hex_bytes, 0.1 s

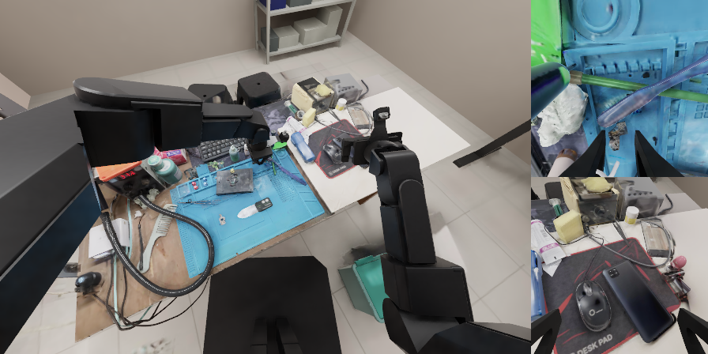R 283 407 347, 6 54 84, 99 -16 3, 99. L -21 545 375, 1 100 0, 33 0 -94, 24. Base. Camera 565, 0 87 48, 100 0 0

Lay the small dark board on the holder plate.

8008008008008008000238027F9803807806802C16800800800
